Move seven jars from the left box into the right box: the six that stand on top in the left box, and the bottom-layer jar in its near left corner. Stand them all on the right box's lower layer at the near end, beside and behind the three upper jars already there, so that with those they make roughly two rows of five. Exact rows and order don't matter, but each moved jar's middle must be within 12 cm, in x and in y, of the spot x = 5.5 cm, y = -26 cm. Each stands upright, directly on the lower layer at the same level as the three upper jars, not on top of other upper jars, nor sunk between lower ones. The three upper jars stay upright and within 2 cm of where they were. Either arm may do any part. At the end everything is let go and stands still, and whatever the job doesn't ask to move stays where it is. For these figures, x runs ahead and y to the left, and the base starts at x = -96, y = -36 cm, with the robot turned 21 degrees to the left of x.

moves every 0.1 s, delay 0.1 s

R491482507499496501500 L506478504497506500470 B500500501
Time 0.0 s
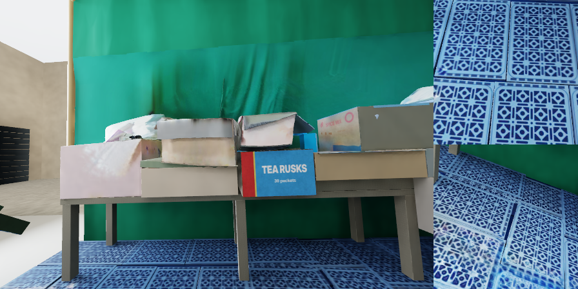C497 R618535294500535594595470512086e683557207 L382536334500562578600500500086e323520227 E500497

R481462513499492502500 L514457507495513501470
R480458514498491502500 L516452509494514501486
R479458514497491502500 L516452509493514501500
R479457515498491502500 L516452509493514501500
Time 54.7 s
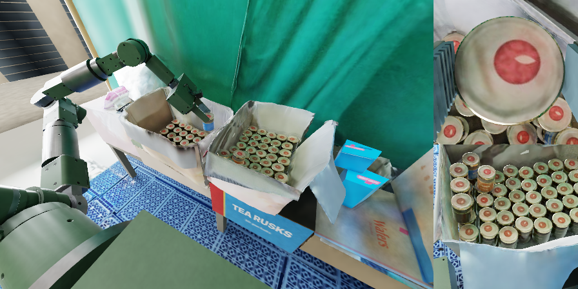C539 R586522301440555558569500572086e666507189 L489566376561579504496508400048e368538360 E529540

L529466466498514499490
L530469465498513499490
L531470464497513499490
L531470465497513500490
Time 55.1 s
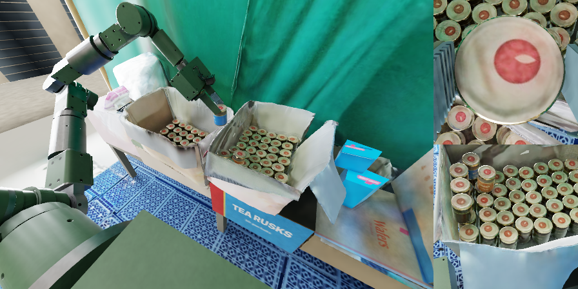C539 R586522301440555558569500572086e666507189 L501552362562578489477504403048e381529363 E529540

L531469465498513500490
L531469464498513500490
L531470464497513500490
L531470465497513500490
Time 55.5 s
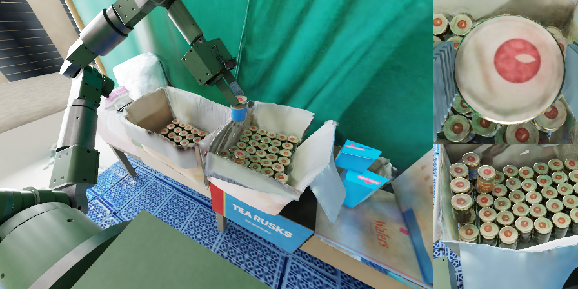C539 R586522301440555558569500572086e666507189 L515538347558577474458501409048e399519365 E529540

L531470464498513500490
L530470463498513500490
L528472465498512501490
L527473468498511501490
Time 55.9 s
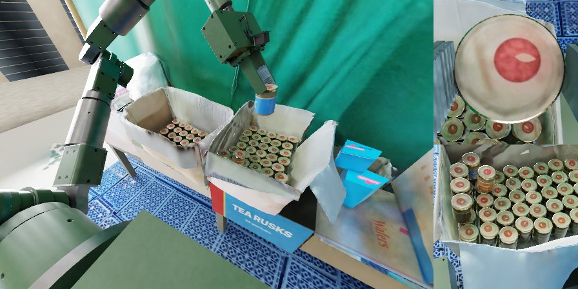C539 R586522301440555558569500572086e666507189 L527527334553576461443498418048e416512364 E529540

L516485481499507500490
L504497495
hold
hold
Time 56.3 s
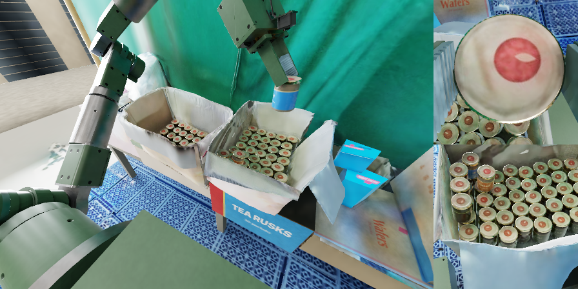C539 R586522301440555558569500572086e666507189 L534520325547576455435496424048e428507361 E529540

hold
L503508500500501500490e501502501
L511532499500504501490e505509504
L518562498499508502490e509517507
L520586495499511502490e511524510
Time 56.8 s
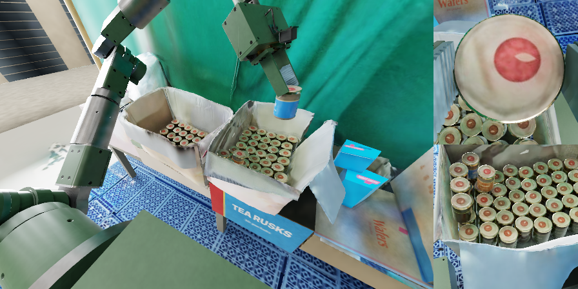C539 R586522301440555558569500572086e666507189 L536525326547576454432497426048e429508361 E529540

L515599490498512502490e512528511
L507602486496512502490e512530510
L499594484496510502490e510528509
L494575485497507501490e507523507
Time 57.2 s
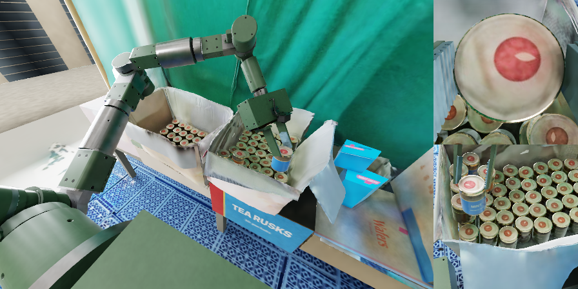C539 R586522301440555558569500572086e666507189 L542572322534575443419493442048e435521366 E529540

L495545489497504501490e504514504
L498516496e503505501
L499502499
hold
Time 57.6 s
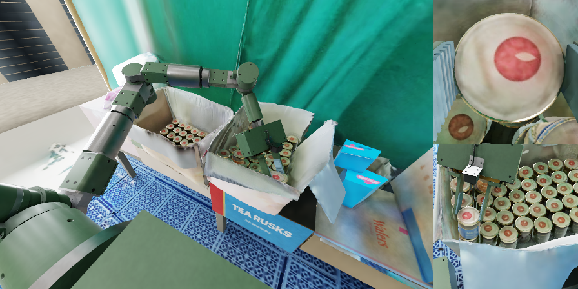C539 R586522301440555558569500572086e666507189 L541589318530573439416489447048e437527368 E529540

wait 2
L499504500e499502501
L495511500e496505503
L493513499e494506503
L497506500e497503502
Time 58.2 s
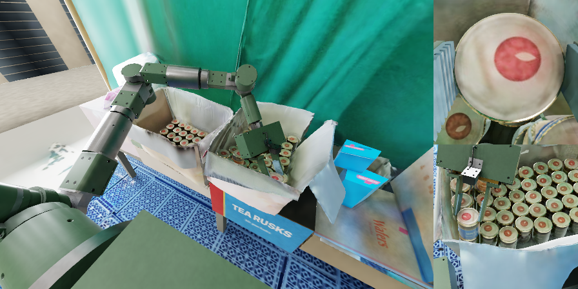C539 R586522301440555558569500572086e666507189 L540590317530574439416490447048e436527368 E529540

L500501500
hold
hold
hold
L499500500500500500514
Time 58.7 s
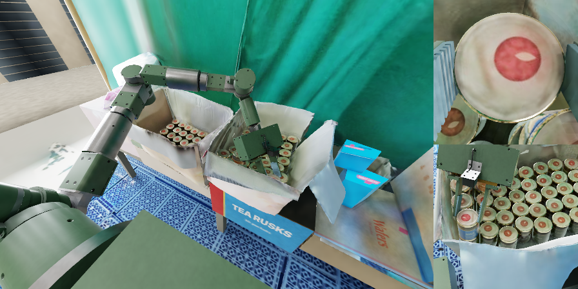C539 R586522301440555558569500572086e666507189 L539592317530574439416490447048e435528369 E529540

L500499500500500500509
L501489502
L501480504e499503501
L499471511501496499500e489501503
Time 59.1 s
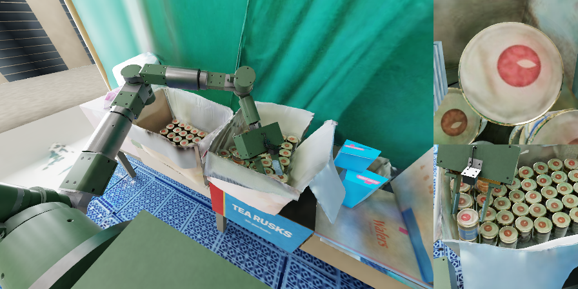C539 R586522301440555558569500572086e666507189 L539589318530573439416490447058e434527369 E529540

L496466517500493498500
L490465529501489497500
L485467538501485497500
L482469542501484496500
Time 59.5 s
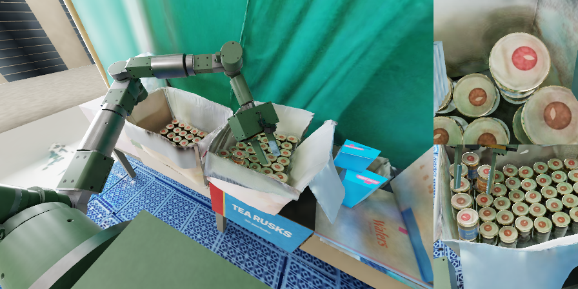C539 R586522301440555558569500572086e666507189 L537577325538573443422492438058e427525369 E529540

L482469543502485496500e457496499
L482469543502485497500e461496497
L482470542502485497500
L482469542502484497500
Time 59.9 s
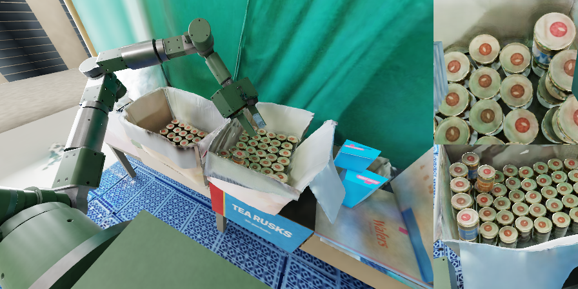C539 R586522301440555558569500572086e666507189 L528562345555571457441498420058e407522368 E529540

L481470542502484497500
L481469543503485497500
L482469543503485497500
L482470542503485498500
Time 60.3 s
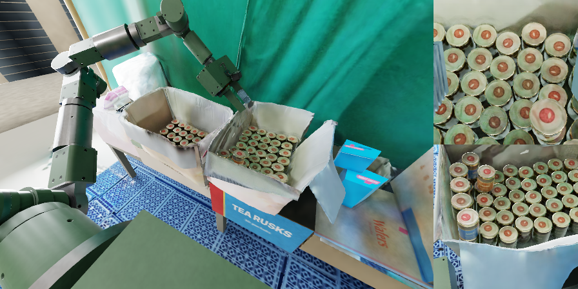C539 R586522301440555558569500572086e666507189 L521550361565570472458502409058e395518364 E529540

L481470542503485498500
L483471540503485498500
L483473538503486498500
L490484520502493499500
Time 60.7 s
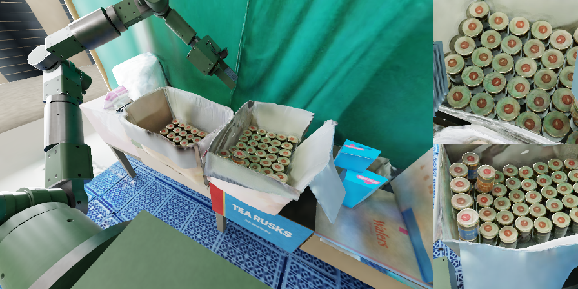C539 R586522301440555558569500572086e666507189 L512536381572569493483508402058e387513360 E529540

L498495504
hold
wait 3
L488518517e491516504
L464554546e475543509
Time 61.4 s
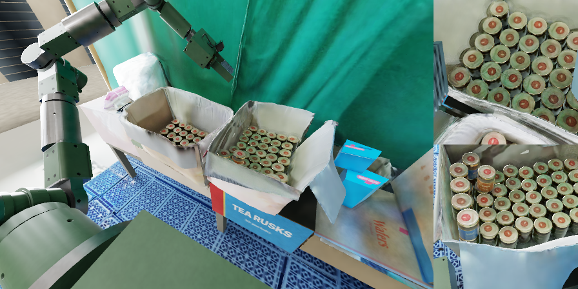C539 R586522301440555558569500572086e666507189 L510534386573568497487510401058e384514359 E529540

L457564549e471547507
L477534523e484524502
L495506503
hold
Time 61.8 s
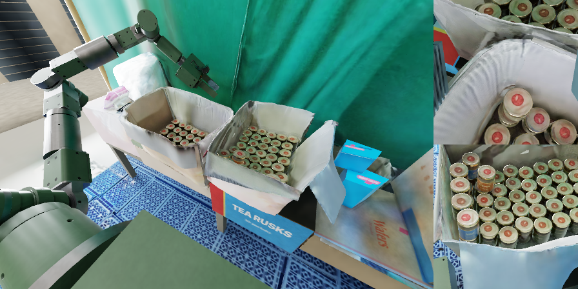C539 R586522301440555558569500572086e666507189 L497553400572569497488509401058e377527361 E529540

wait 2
L503512502e501507502
L508542506e502523508
L512576507499499501500e502540511
L513596501e501551511
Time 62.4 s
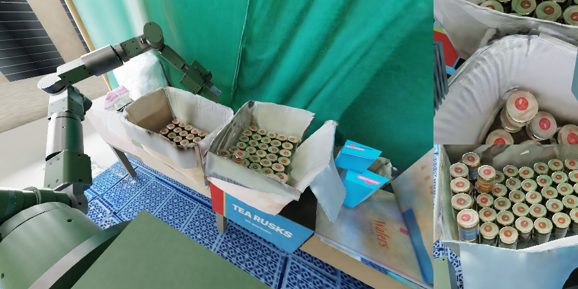C539 R586522301440555558569500572086e666507189 L500564401573568498488510401058e377533363 E529540

L511596493e498554507
L507580488499501499500e497547502
L503550490e496530500
L500520495e498511500
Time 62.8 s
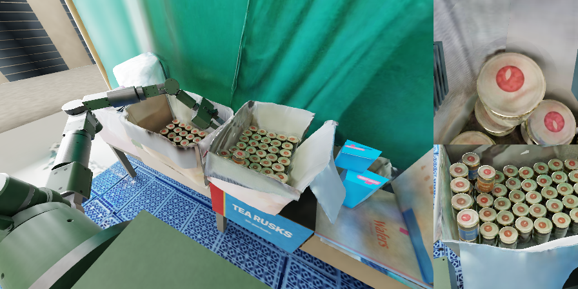C539 R586522301440555558569500572086e666507189 L504600399573569497488508401058e376552366 E529540

L500503499
hold
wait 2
L502504501e502501501
L506511503e506503503
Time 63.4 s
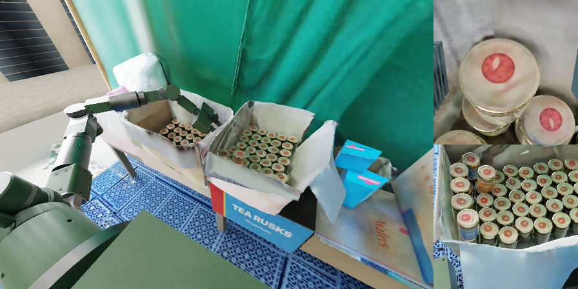C539 R586522301440555558569500572086e666507189 L505603398573568496488508401058e376555366 E529540

L507511504e507504503
L503506501e504502501
hold
hold
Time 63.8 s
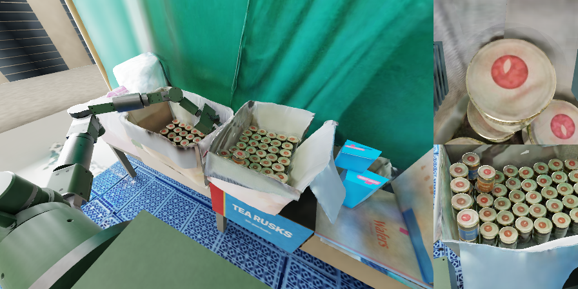C539 R586522301440555558569500572086e666507189 L506606399573568497488508401058e378556366 E529540

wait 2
L502506500e502502501
L506516500500501499500e504508502
L507518499e505509502
L503510499e502504501
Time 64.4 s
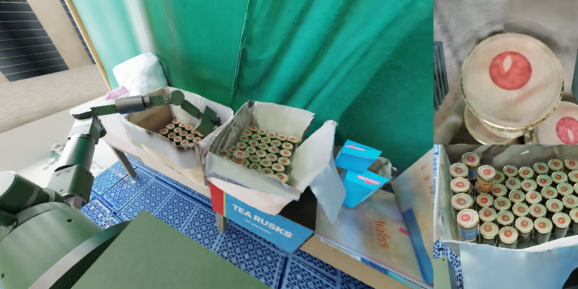C539 R586522301440555558569500572086e666507189 L508610399574568496487509401058e379557367 E529540

L501502499
hold
hold
hold
L500500500500500500460
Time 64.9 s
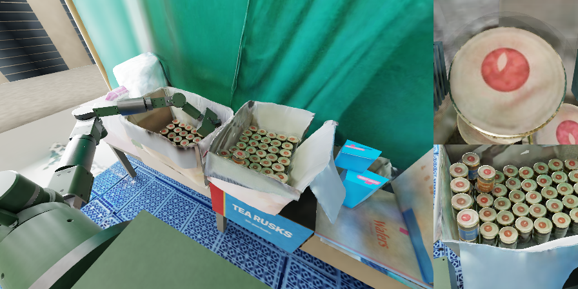C539 R586522301440555558569500572086e666507189 L508611399574568496487508401058e379558367 E529540

L500500500500500500460
L500499500500500500460
L500499500500500500460
L500500500500500500460
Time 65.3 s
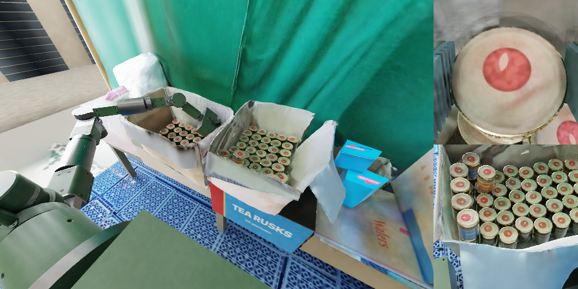C539 R586522301440555558569500572086e666507189 L508611399574567496487508401048e379558367 E529540

L497490500
L494479501
L492470501
L490462500
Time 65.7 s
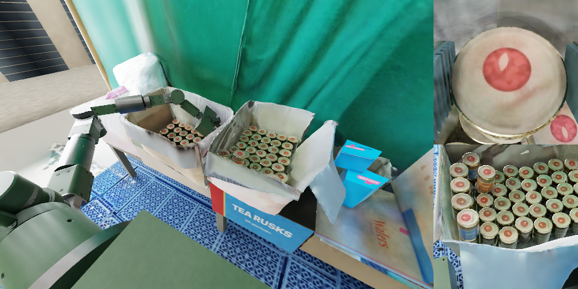C539 R586522301440555558569500572086e666507189 L507609399573568495486508401048e379557367 E529540

L487454495500505499490
L485450491499510498490
L484450488498514498490
L483451485498516499490
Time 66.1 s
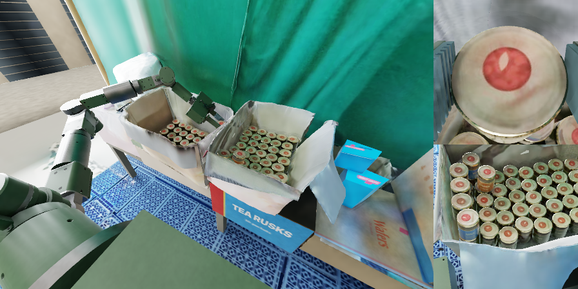C539 R586522301440555558569500572086e666507189 L500587396573567487476507403048e376551365 E529540

L486451482498516499490
L488451480498517499490
L503456475497517500490
L518460470497517500490
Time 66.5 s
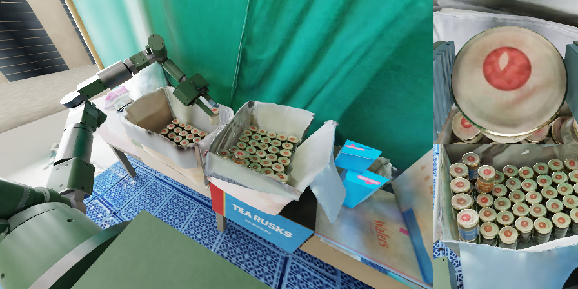C539 R586522301440555558569500572086e666507189 L495567388568565466453504412048e382544367 E529540

L526466467498518499490
L530469467498517499490
L530472468498516500490
L528474469498516501490
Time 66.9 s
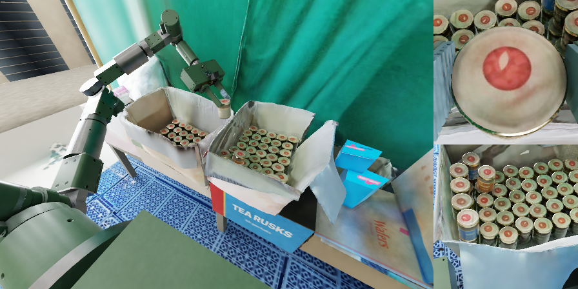C539 R586522301440555558569500572086e666507189 L505554376558563449434501425048e397537371 E529540

L516485483499509501490
L505496495
hold
hold
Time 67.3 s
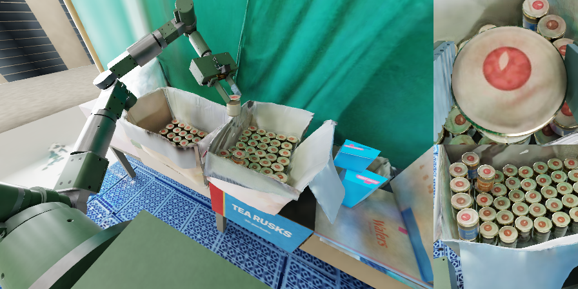C539 R586522301440555558569500572086e666507189 L512547368550563441424500435048e410532371 E529540

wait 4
L514511492500502500490e510503501
L548541468499509501490e539509502
L577573437497517501490e570516500
L581591415497520502490e583524493
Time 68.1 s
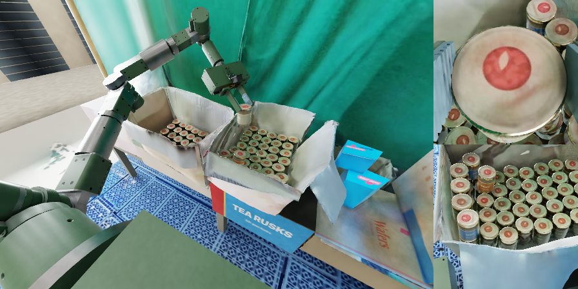C539 R586522301440555558569500572086e666507189 L521554363547563438420500439048e417533372 E529540

L565585413497518502490e575526488
L538556438498512501490e549519489
L513522474499504500490e518508495
L502503496
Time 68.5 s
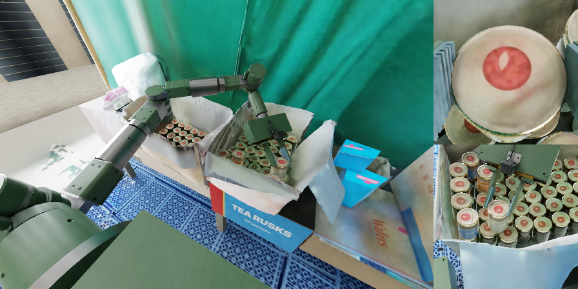C539 R586522301440555558569500572086e666507189 L549588330528561426408496462048e448543368 E529540

hold
hold
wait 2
L500506500e501503500
L500517500e501509501
